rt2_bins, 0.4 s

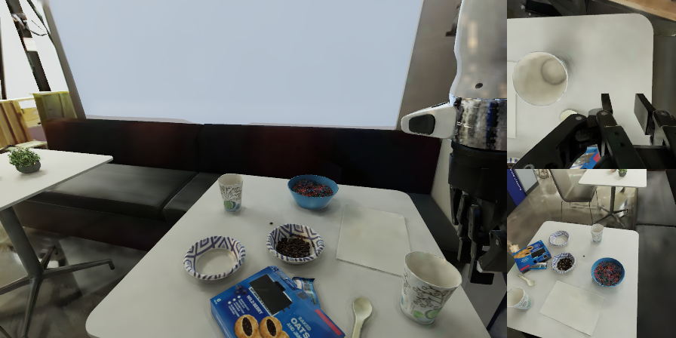R 239 165 227, -14 -6 -99, -28 96 -2, 30. Camera 328 522 471, 54 -74 -40, -82 -57 -2

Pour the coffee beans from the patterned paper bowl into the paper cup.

0 183 76 121 151 124 110 172
